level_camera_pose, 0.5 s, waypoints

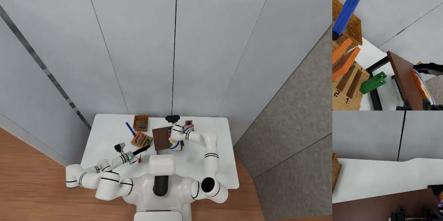R 53 1246 650, -2 87 49, 100 1 3, 40. L -143 1235 503, 71 39 59, 59 -79 -18, 29. Camera 1384, 0 83 55, 100 1 0
R513811412498587549600501503040 L464809376571539559559421482029

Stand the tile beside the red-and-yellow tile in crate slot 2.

R513811413498587549600500503040 L495812362575504566508400497030
